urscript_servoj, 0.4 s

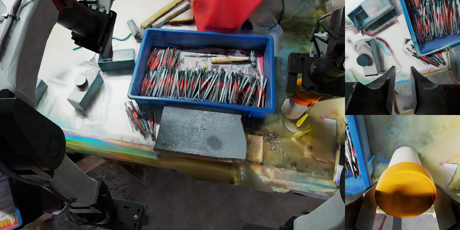R joints -3 103 82 -50 -2 -5, 378 -251 104, 33 1 -94, 3 -100 0, 78. L joints 10 98 101 -68 13 26, 369 275 218, 43 -15 -89, -31 -95 1, 24. Camera -6 -10 693, 42 15 -90, 18 -98 -8
servoj([-0.0565, 1.8043, 1.4383, -0.8683, -0.0265, -0.0862]) # right
rq_move(28) # right
servoj([0.1828, 1.7183, 1.7576, -1.1903, 0.2291, 0.4497]) # left
rq_move(185) # left

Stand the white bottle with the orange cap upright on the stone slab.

servoj([-0.0553, 1.7983, 1.6232, -1.0692, -0.0273, -0.0870]) # right
rq_move(147) # right
rq_move(184) # left
